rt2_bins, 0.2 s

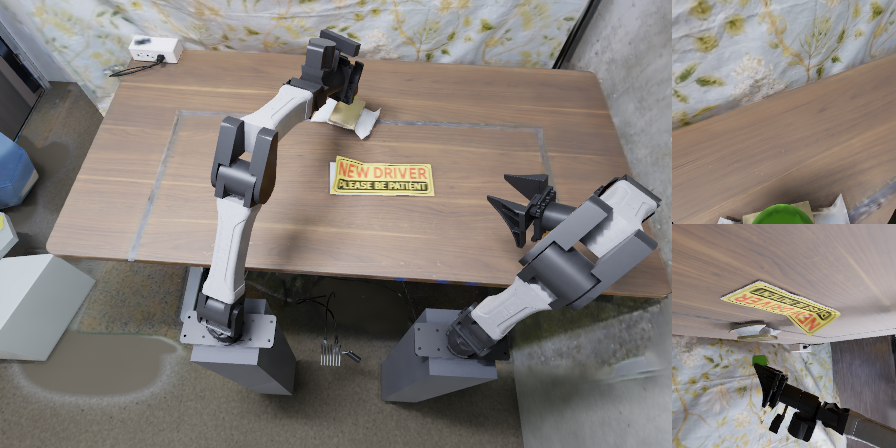R 270 -303 194, 52 71 -47, -79 62 6, 69. L 608 22 123, 79 -45 -42, -50 -87 -1, 46. Camera -177 20 850, 47 1 -88, 5 -100 1

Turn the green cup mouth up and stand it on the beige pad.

0 128 128 128 128 128 128 16 133 125 121 128 127 128 248
